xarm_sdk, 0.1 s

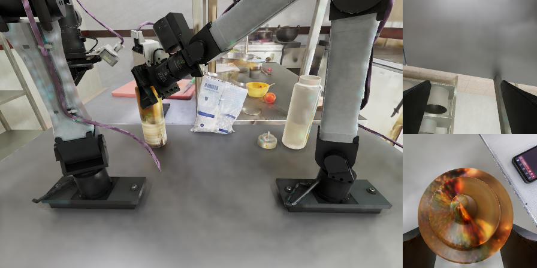R 231 177 135, 41 76 -50, 88 -47 2, 64. L 217 392 183, 0 0 -100, -97 -25 0, 87. Camera -318 4 339, 86 4 -50, 3 -100 -2
right.set_servo_cartesian([230.9, 176.6, 135.4, 177.8, -60.0, 64.0])
right.set_gripper_position(629)
left.set_servo_cartesian([216.9, 392.3, 183.2, -179.9, 0.1, -75.3])
left.set_gripper_position(845)

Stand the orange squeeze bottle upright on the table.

right.set_servo_cartesian([227.0, 175.6, 133.4, 179.1, -59.2, 63.3])
right.set_gripper_position(228)
left.set_servo_cartesian([217.1, 392.4, 183.4, -179.8, 0.1, -75.4])
left.set_gripper_position(849)
